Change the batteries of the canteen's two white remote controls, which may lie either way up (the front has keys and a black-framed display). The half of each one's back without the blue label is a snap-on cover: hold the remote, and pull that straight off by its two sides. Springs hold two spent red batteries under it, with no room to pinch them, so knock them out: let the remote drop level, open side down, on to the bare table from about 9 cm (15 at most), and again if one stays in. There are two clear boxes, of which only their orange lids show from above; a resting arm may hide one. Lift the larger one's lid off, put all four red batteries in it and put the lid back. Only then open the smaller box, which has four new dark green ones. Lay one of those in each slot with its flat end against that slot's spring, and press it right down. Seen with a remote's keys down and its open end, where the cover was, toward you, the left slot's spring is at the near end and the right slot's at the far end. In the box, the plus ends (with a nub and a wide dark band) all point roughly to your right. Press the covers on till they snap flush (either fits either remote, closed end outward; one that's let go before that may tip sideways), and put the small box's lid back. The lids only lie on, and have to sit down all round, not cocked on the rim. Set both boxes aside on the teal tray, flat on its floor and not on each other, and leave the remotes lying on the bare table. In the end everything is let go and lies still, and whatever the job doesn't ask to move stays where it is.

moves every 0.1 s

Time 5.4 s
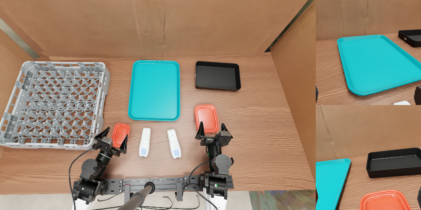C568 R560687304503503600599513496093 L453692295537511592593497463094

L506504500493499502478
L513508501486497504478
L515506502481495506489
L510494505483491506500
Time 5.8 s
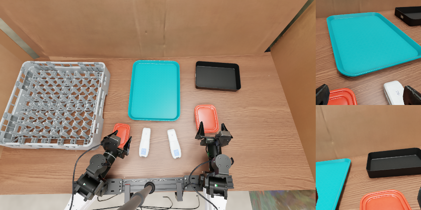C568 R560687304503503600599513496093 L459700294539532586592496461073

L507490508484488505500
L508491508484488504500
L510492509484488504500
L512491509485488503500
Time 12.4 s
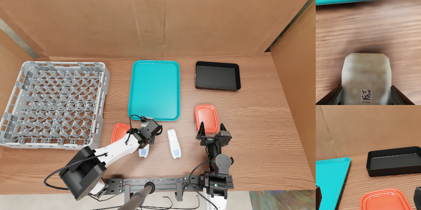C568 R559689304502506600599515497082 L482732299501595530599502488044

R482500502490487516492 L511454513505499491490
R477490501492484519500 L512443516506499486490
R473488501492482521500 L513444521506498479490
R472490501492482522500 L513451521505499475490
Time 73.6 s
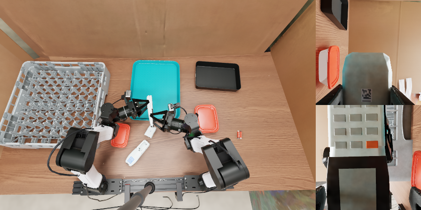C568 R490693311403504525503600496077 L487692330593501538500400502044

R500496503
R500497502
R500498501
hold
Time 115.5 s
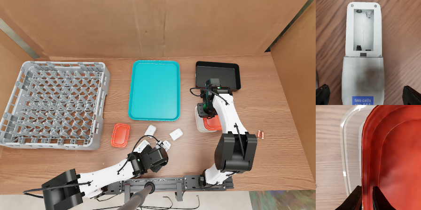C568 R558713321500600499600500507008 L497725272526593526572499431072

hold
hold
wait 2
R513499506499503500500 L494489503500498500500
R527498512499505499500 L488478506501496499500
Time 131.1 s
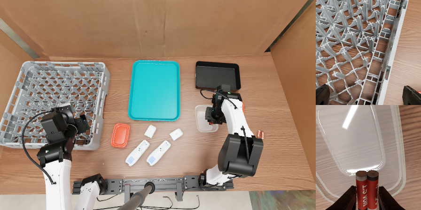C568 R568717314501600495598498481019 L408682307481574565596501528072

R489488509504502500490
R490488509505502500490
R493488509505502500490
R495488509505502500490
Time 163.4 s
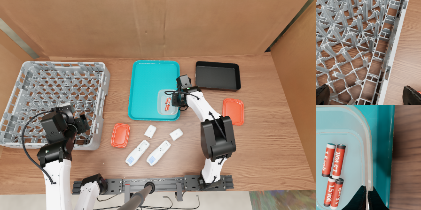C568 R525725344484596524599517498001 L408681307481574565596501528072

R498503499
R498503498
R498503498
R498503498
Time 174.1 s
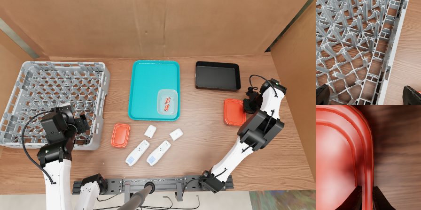C568 R620728331497600494599502485008 L408681307481574565596501528072

R473441521509498494500
R473449521509498494500
R468459516508498496500
R463470510505499498500
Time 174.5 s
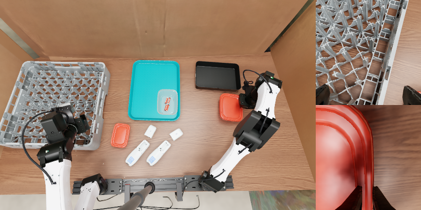C568 R611719334500600497599500488008 L408681307481574565596501528072

R458475509505499498500
R455474512506499498500
R455472512506499498500
R457471512507500498500
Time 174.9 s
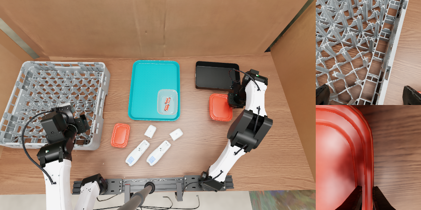C568 R597719335499600494600500490008 L408681307481574565596501528072

R457473512507500498500
R456474512507500498500
R455475512507500498500
R455475512507500499500
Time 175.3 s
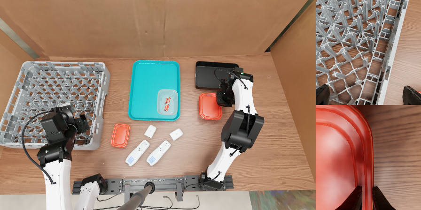C568 R584718336500600494600500492008 L408681307481574565596501528072

R455475512507500499500
R456475512507500499500
R455476511507500499500
R454476510506501500500
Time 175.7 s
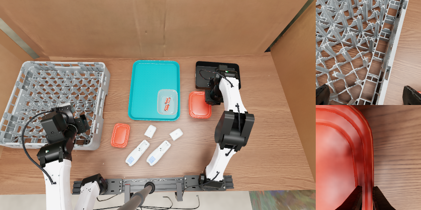C568 R568717339501600494600499494008 L408681307481574565596501528072

R455476509506501500500
R455475510507501500500
R454475511507500500500
R454474512507500501500
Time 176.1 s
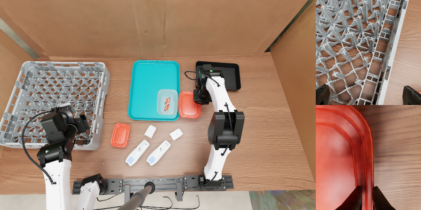C568 R553717339502600493600498496008 L408681307481574565596501528072

R454474514507500501500
R453475516507501501500
R453480515506501502500
R452486514504500502500
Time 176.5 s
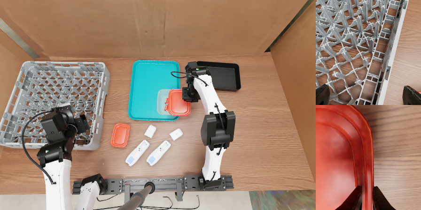C568 R539713341502600496600498497008 L408681307481574565596501528072

R455489512503500502500
R458489512504500502500
R466487511504501502500
R471488510504501502500
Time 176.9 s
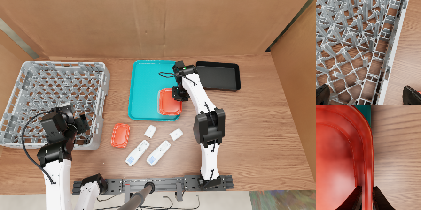C568 R528713342503600495600497498008 L408681307481574565596501528072

R475489509504501503500
R477491508504500503500
R479490507503499503500
R481490507503499502500
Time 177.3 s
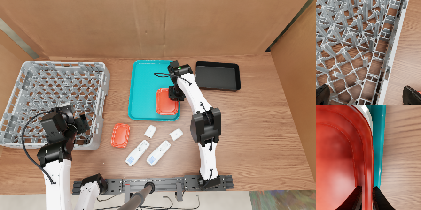C568 R524714343503600495600497497008 L408681307481574565596501528072

R482489508504499502500
R482490507504499503500
R482489507504499503500
R482489507504499503500
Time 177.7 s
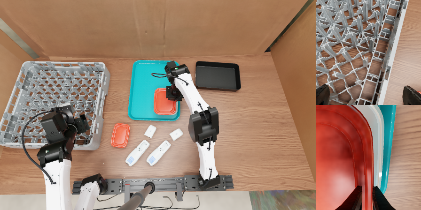C568 R521714343503600496600497498008 L408681307481574565596501528072

R485489507504499503500
R488489506503499503500
R490488506503499503500
R491488506503499502500
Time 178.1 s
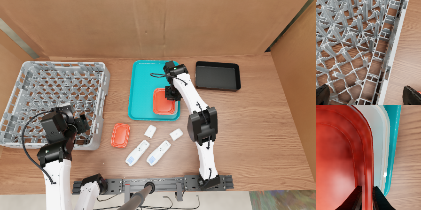C568 R520715343503600495600497498008 L408681307481574565596501528072

R491488506504499502500
R491488506504499503500
R492490504503499502500
R494492503502500502500
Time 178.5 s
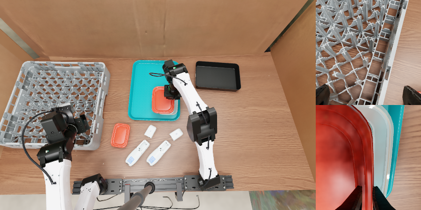C568 R518713345502600498600498498008 L408681307481574565596501528072

R496494501
R498498499
hold
hold
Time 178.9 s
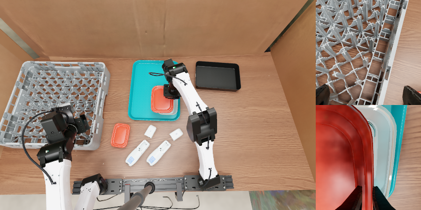C568 R518712345501600498600499498008 L408681307481574565596501528072

hold
R512502500501500501500
R521504500501501502500
R524504498
R525500499502500502500
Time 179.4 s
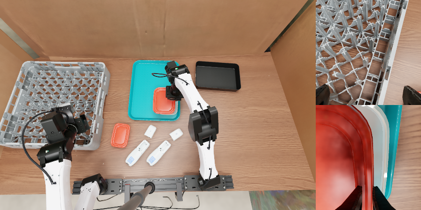C568 R521716344500600496600500496008 L408681307481574565596501528072

R520498500504499503500
R513496498503498502500
R509498497
R506500498
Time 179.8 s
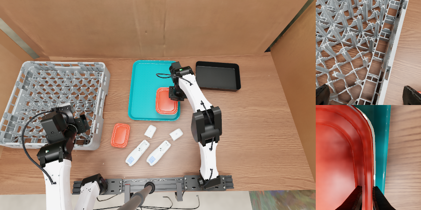C568 R524718345498600497600501496008 L408681307481574565596501528072

R506501498
R506501498
R506501498
R506502498
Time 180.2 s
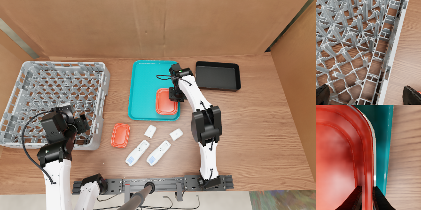C568 R524721345498600498600502497008 L408681307481574565596501528072

R506500498
R506499497
R506499497
R506499497
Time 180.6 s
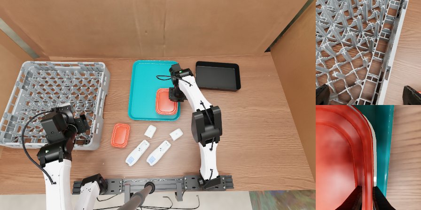C568 R524721345498600499600502497008 L408681307481574565596501528072

R506498497
R506498497
R506499497
R504499498
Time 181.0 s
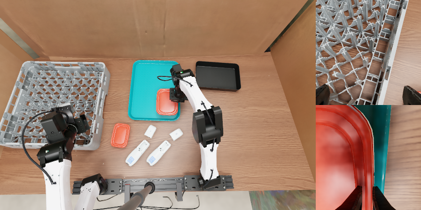C568 R525721344498600498600502497008 L408681307481574565596501528072

R503498499
R501497501
R501497501
R501497501
R500497501
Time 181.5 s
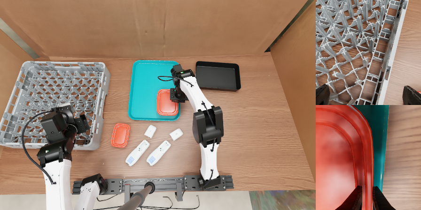C568 R525721344498600498600502498008 L408681307481574565596501528072

R500498501
hold
hold
R500500501500501500514
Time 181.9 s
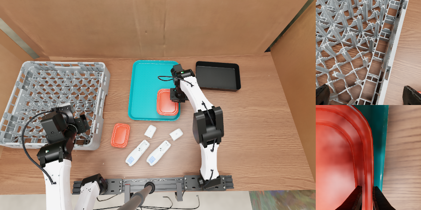C568 R525721344498600499600502498008 L408681307481574565596501528072

R500500500500501500514
R499500501500501500508
R499500500
hold
R500500501
R498490505503500501500
R497480510506500502500
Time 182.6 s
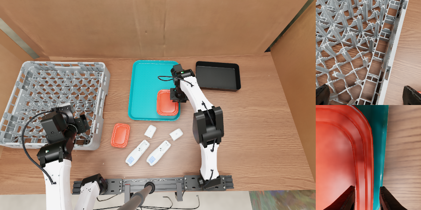C568 R525721344498600499600502498021 L408681307481574565596501528072

R498470509506500502500
R498461508505500501500
R499459506504500501500
R499461506504500501500
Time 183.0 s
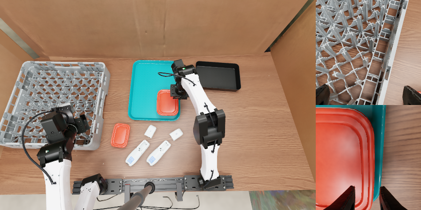C568 R525712345497600501600503498021 L408681307481574565596501528072

R499474505503500501500
R499485506503500501500
R499493504
R500495503
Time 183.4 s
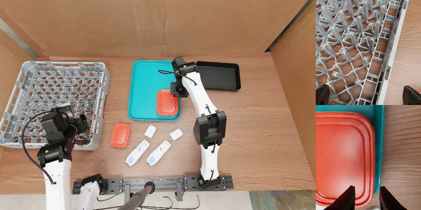C568 R525707346496600503600504498021 L408681307481574565596501528072

R500495503
R500495503
R500496503
hold
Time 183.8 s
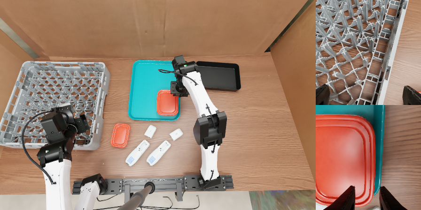C568 R525705346496600505600504498021 L408681307481574565596501528072

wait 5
R499502500
R499502500
R500502500
R500502500
R500502500
R500502500
R500502500
R500502500
R499502500
hold
hold
hold
R500503497498500499500
R501505494497499498500
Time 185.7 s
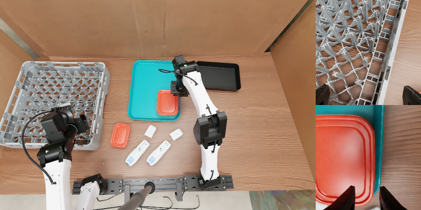C568 R525705346496600504600504497021 L408681307481574565596501528072

R501506493496499497500
R501508492495499496500
R502509492495499495500
R502508496497499496500
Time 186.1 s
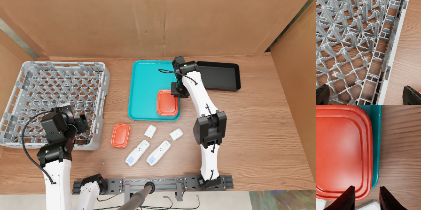C568 R526705344497600500600503497021 L408681307481574565596501528072

R501507499498499497500
R501505499499499497500
R500505499499499497500
R500505499499499497500
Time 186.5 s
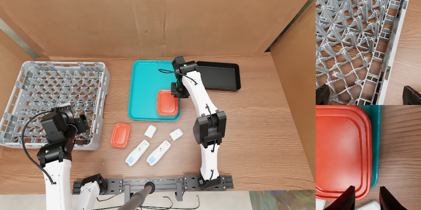C568 R526705344498600499600502497021 L408681307481574565596501528072

R501505499499499497500
R500505499
R499503499
R499502499
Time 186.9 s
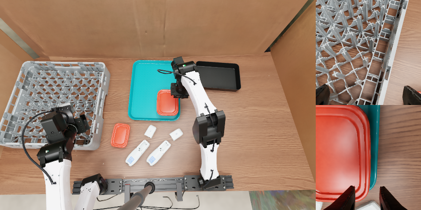C568 R526707344500600499600500498021 L408681307481574565596501528072

hold
hold
hold
R502512500
R503521500
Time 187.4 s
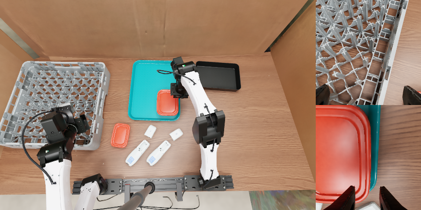C568 R526708344500600500600500498021 L408681307481574565596501528072

R504525498
R504523495
R504519497
R504517496
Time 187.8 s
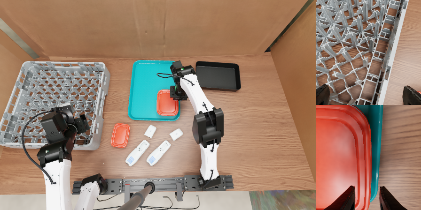C568 R526715344500600499600500498021 L408681307481574565596501528072

R504512496
R504511496
R504510497
R504511497
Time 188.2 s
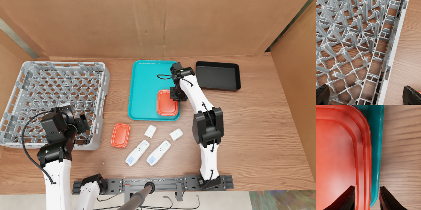C568 R526717344500600499600500498021 L408681307481574565596501528072

R504512497
R504513496
R504510497
R504507496
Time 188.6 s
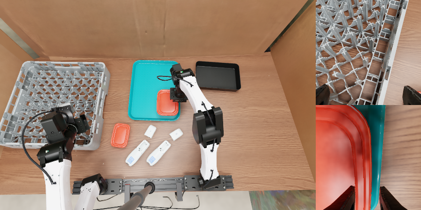C568 R526720344500600499600500498021 L408681307481574565596501528072

R504505497
R504506497
R504505497
R504505497
R503504497
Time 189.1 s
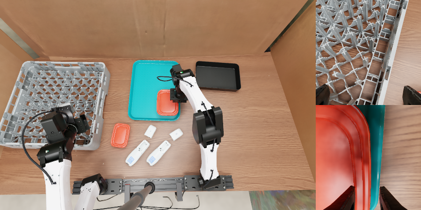C568 R526721343501600498600499498021 L408681307481574565596501528072

R502502499
hold
hold
hold
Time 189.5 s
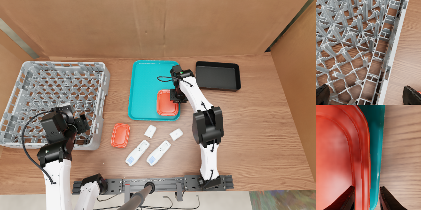C568 R526721343501600498600499499021 L408681307481574565596501528072

R500499500500501500486
R500499500500501500486
R500499500500501500494
hold
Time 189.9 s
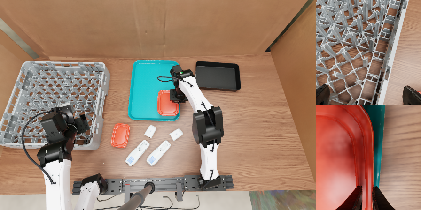C568 R526721343501600498600499499008 L408681307481574565596501528072

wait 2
R499490505503501501500
R498480509506501502500
R498471509506501502500
R498462508506501502500
R489462508505501502500
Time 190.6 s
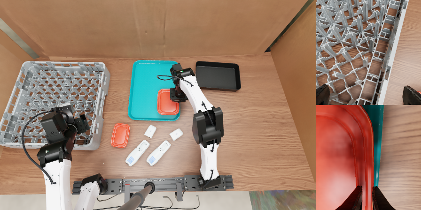C568 R526717343501600498600499499008 L408681307481574565596501528072

R481467506504500501500
R482475507504501501500
R480485504502500501500
R482492502499501500500
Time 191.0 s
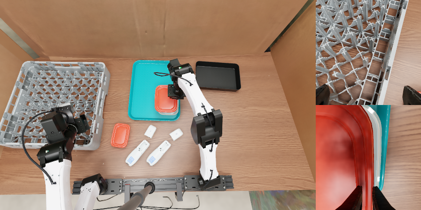C568 R522710344500600499600500498008 L408681307481574565596501528072

R483494502
R485495503
R489495503
R492495503
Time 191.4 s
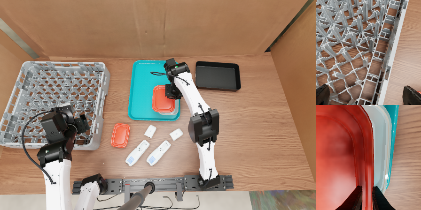C568 R519709344501600498600499498008 L408681307481574565596501528072

R494499503
R494503502
R494506502
R495509500
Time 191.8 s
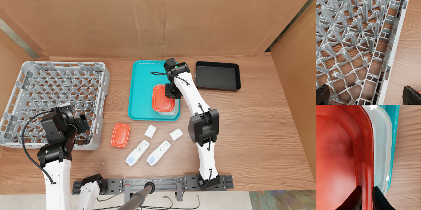C568 R519710344500600499600499497008 L408681307481574565596501528072

R496509498
R496506497
R495502498
R495501499
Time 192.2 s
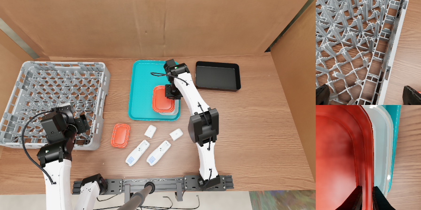C568 R519711344501600498600499497008 L408681307481574565596501528072

R495501499
R495501499
R496501499
R498501500
hold
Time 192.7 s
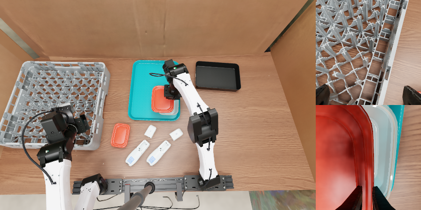C568 R518711344501600499600499497008 L408681307481574565596501528072

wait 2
R511503500500500502500
R521506500
R523503497500499503500
R523496500503499504500
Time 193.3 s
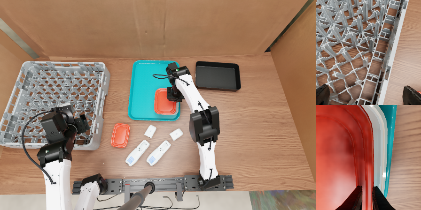C568 R523718343501600495600499496008 L408681307481574565596501528072

R517490501505498504500
R510484501505497504500
R506487500504498504500
R503489502504498504500
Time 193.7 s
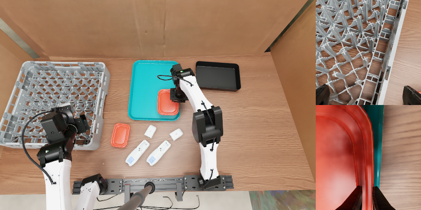C568 R526721343500600496600500497008 L408681307481574565596501528072

R502490501504498503500
R502490502504499503500
R502492502504499503500
R502494501503499502500
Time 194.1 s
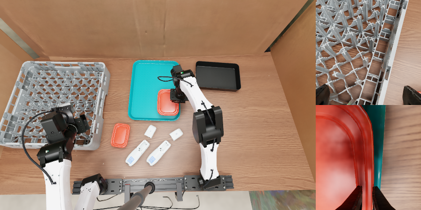C568 R526722343499600498600501497008 L408681307481574565596501528072

R502493500503499502500
R502492500502499502500
R502492500
R502492500
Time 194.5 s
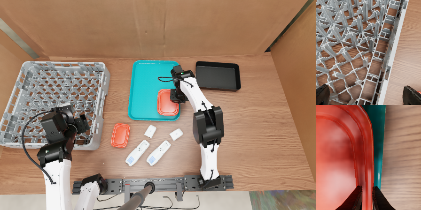C568 R526722343499600498600501497008 L408681307481574565596501528072

R502492500
R502492500
R502492500
R502493500
R501493501
